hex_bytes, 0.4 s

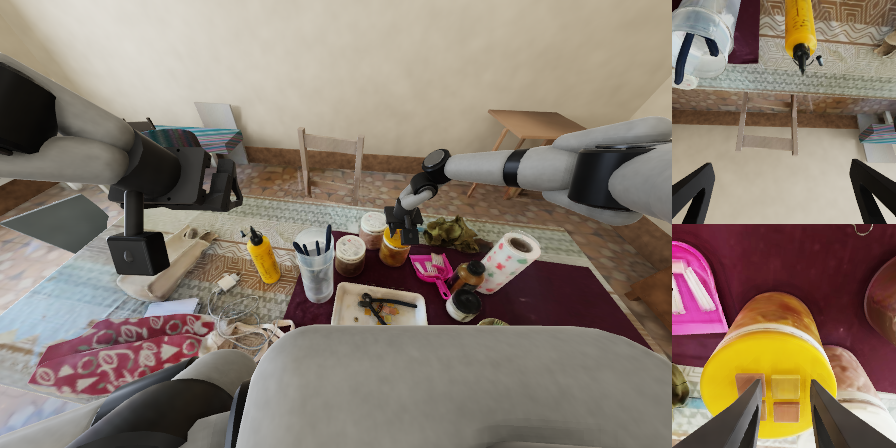R 194 509 444, 0 100 0, -100 0 4, 31. L -194 206 252, 5 84 55, -100 3 6, 89. Base. Camera 649, 0 72 69, 100 0 0

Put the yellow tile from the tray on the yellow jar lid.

7F27BD5387E98297EDA57800800800800800800021800800800
